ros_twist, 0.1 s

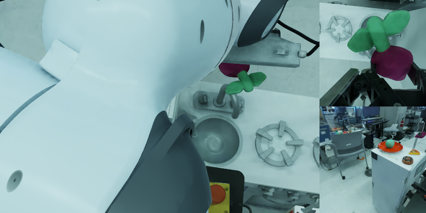R 510 -209 482, -2 0 -100, -11 99 0, 51. Camera 82 -135 1210, 38 7 -92, 17 -98 0

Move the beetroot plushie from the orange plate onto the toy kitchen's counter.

twist: {linear: {x: 0.001, y: -0.023, z: -0.123}, angular: {x: 0.00, y: 0.00, z: 0.00}}
gripper: {position: 0.010}
